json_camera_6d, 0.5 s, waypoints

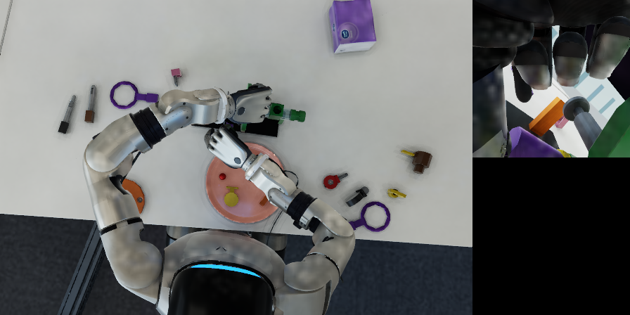R -34 -55 874, -8 -58 81, 88 34 33, 37, tips -14 -72 126, -14 -122 125, -1 -82 78, 13 -84 74, 29 -88 66. L 25 -119 784, -5 -17 98, 99 13 7, 8, tips 23 80 129, 20 101 128, 20 80 83, 32 82 74, 44 86 63. Camera 899, 0 -12 -99
{"right": {"position": [-0.034, -0.055, 0.874], "rotation": [0.462, -0.743, -0.484, 0.883, 0.338, 0.325], "gripper": 0.037, "thumb": [-0.014, -0.072, 0.126], "index": [-0.014, -0.122, 0.125], "middle": [-0.001, -0.082, 0.078], "ring": [0.013, -0.084, 0.074], "little": [0.029, -0.088, 0.066]}, "left": {"position": [0.025, -0.119, 0.784], "rotation": [0.141, -0.976, -0.163, 0.989, 0.132, 0.070], "gripper": 0.008, "thumb": [0.023, 0.080, 0.129], "index": [0.020, 0.101, 0.128], "middle": [0.020, 0.080, 0.083], "ring": [0.032, 0.082, 0.074], "little": [0.044, 0.086, 0.063]}}

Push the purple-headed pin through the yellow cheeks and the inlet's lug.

{"right": {"position": [-0.037, -0.057, 0.871], "rotation": [0.472, -0.738, -0.482, 0.877, 0.337, 0.342], "gripper": 0.040, "thumb": [-0.014, -0.073, 0.126], "index": [-0.014, -0.122, 0.125], "middle": [-0.001, -0.082, 0.078], "ring": [0.013, -0.084, 0.073], "little": [0.029, -0.088, 0.066]}, "left": {"position": [0.027, -0.118, 0.784], "rotation": [0.143, -0.976, -0.162, 0.989, 0.133, 0.070], "gripper": 0.017, "thumb": [0.022, 0.077, 0.131], "index": [0.019, 0.103, 0.129], "middle": [0.020, 0.080, 0.082], "ring": [0.032, 0.082, 0.074], "little": [0.044, 0.086, 0.063]}}
